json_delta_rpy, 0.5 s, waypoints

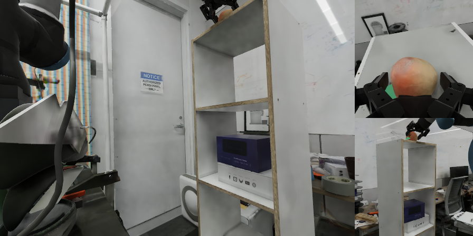R 649 -122 339, 84 0 -54, -10 -98 -15, 85. Camera 146 -461 -56, 58 81 3, 81 -58 -4

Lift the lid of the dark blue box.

{"arm": {"position": {"x": -46.7, "y": 0.1, "z": 16.0}}}
